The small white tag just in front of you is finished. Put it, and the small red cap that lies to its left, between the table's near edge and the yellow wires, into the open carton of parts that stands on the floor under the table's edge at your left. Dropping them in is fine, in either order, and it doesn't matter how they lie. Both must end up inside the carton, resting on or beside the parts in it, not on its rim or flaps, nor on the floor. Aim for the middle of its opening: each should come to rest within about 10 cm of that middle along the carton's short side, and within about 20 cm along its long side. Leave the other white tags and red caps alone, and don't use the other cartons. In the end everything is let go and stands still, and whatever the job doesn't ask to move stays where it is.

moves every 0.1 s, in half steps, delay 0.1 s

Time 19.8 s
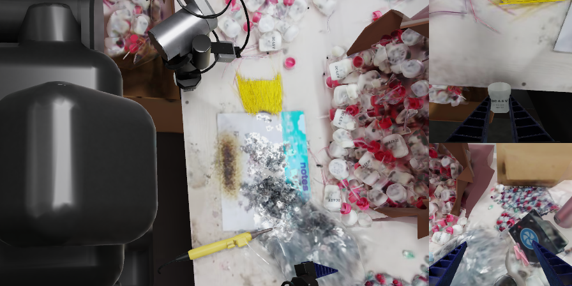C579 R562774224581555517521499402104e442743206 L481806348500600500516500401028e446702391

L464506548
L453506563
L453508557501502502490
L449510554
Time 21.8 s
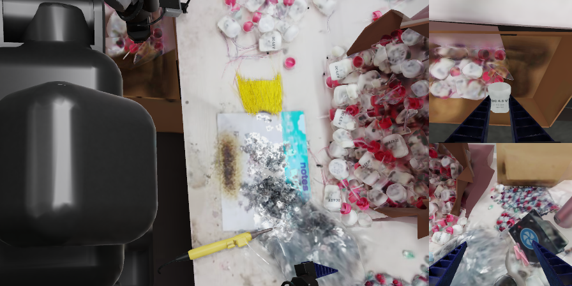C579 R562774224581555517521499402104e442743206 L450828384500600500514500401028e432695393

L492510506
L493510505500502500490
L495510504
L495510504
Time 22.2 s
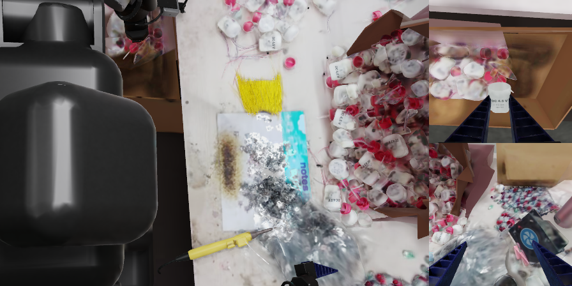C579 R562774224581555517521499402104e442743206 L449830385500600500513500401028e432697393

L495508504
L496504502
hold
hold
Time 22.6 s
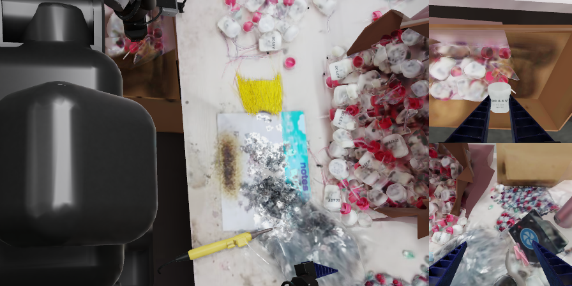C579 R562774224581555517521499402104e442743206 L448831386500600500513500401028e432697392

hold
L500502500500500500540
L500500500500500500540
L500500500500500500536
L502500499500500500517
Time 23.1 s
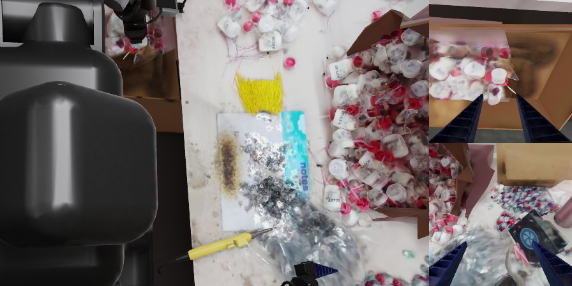C579 R562774224581555517521499402104e442743206 L448831386500600500513500401060e432698392

hold
hold
hold
hold
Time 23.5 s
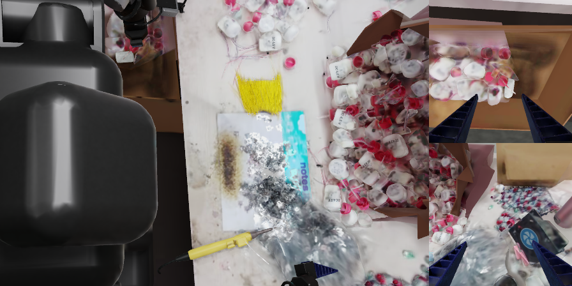C579 R562774224581555517521499402104e442743206 L448831386500600500513500401070e432697392

L499482498
L499464498
L497434503
L496412502
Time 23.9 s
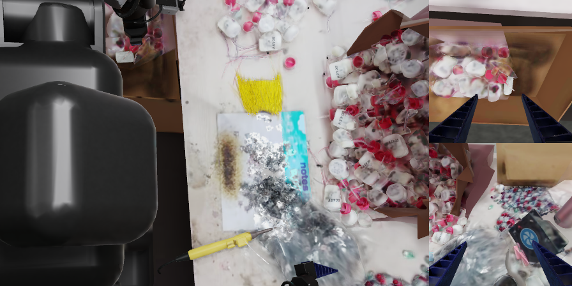C579 R562774224581555517521499402104e442743206 L449826386500600500514500401070e432693394

L497426499
L498450494
L499476498
L500492500
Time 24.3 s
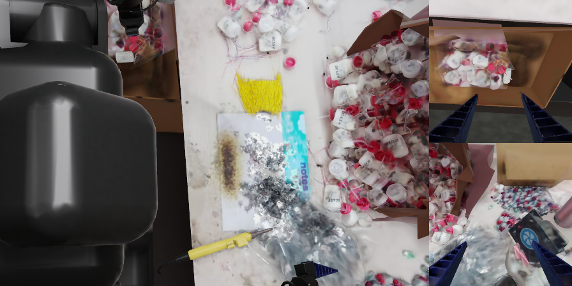C579 R562774224581555517521499402104e442743206 L448813386500600500513500401070e434680396

hold
hold
hold
hold
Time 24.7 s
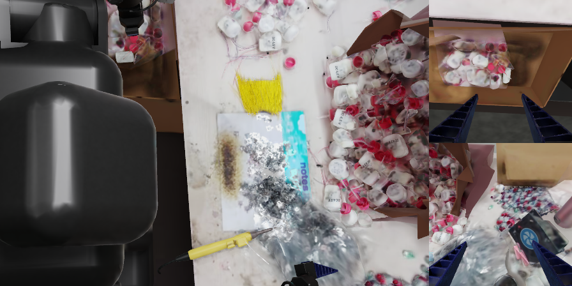C579 R562774224581555517521499402104e442743206 L448813386500600500513500401070e434679396

hold
hold
hold
hold
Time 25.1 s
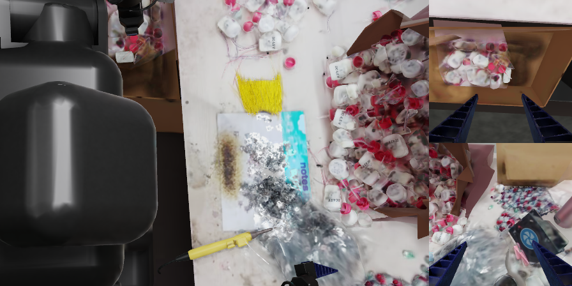C579 R562774224581555517521499402104e442743206 L448813386500600500513500401070e434679396

hold
hold
hold
hold
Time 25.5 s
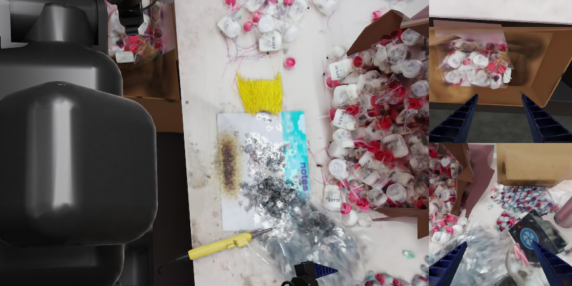C579 R562774224581555517521499402104e442743206 L448813386500600500513500401070e434679396

hold
hold
hold
hold
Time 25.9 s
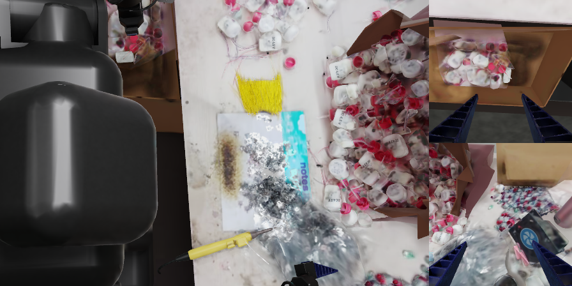C579 R562774224581555517521499402104e442743206 L448813386500600500513500401070e434679396

done
